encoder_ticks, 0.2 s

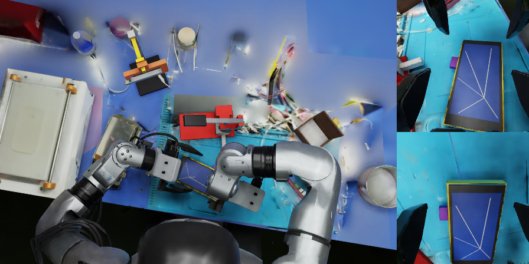R joints -87 -32 86 -13 -44 -66 63, 149 -54 53, -3 -9 -100, -91 41 -1, 81. L joints -30 50 -41 -3 -19 -7 -61, 176 17 63, -20 -87 -46, -96 26 -9, 80. Camera 159 8 873, 14 0 -99, 4 -100 1
1053,1681,3026,1902,1544,1299,2766,81,1712,2621,1578,2010,1831,1972,1349,80

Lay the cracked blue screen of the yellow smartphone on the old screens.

1055,1686,3031,1899,1548,1299,2767,82,1687,2616,1572,2025,1828,1988,1326,80
